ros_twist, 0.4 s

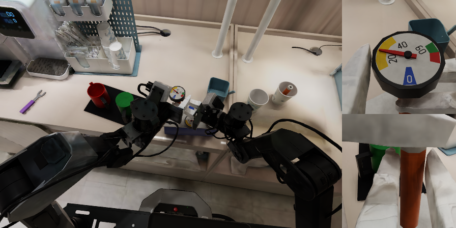R 399 39 205, 41 91 -3, 91 -41 2, 18. L 398 42 250, 86 -44 -24, -44 -89 8, 65. Camera 69 30 762, 45 4 -89, 10 -100 0

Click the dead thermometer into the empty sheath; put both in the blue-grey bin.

right_twist: {linear: {x: 0.003, y: -0.002, z: 0.003}, angular: {x: 0.00, y: 0.00, z: -0.01}}
right_gripper: {position: 0.000}
left_twist: {linear: {x: -0.082, y: 0.048, z: 0.060}, angular: {x: 0.01, y: 0.01, z: 0.00}}
left_gripper: {position: 0.066}
